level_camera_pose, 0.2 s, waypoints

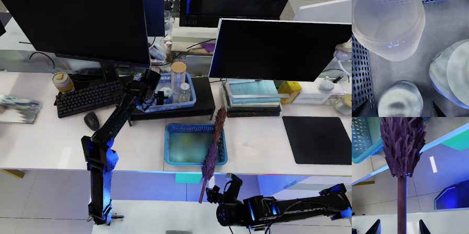R 151 839 170, -44 72 54, 73 64 -25, 38. L -104 775 564, 0 87 50, 100 1 -2, 59. Camera 953, 2 85 52, 100 -2 0
R538710292456572554573564475038 L474694391500587550600501498059

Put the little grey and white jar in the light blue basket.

R538709292456572554573564475038 L474693390501586551600501497059
